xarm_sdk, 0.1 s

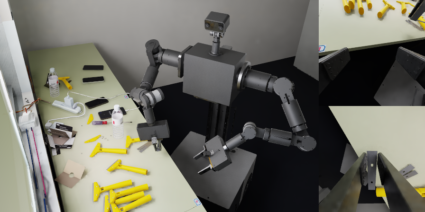R 481 -114 67, -7 20 -98, 45 -87 -20, 18. L 494 132 77, 40 -63 -66, -76 -63 14, 86. Base. Camera 1632 578 1258, -71 -42 -56, -51 86 0
right.set_servo_cartesian([481.2, -114.4, 67.5, -168.2, -1.7, 26.9])
right.set_gripper_position(176)
left.set_servo_cartesian([493.8, 132.5, 76.8, 168.1, -47.3, -41.5])
left.set_gripper_position(850)
base.move(0.0, 0.0, 0.0)

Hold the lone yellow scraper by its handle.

right.set_servo_cartesian([481.0, -114.3, 67.4, -168.2, -1.7, 26.9])
right.set_gripper_position(134)
left.set_servo_cartesian([493.8, 132.6, 76.6, 168.1, -47.2, -41.4])
left.set_gripper_position(843)
base.move(-0.7, -10.1, 0.2)
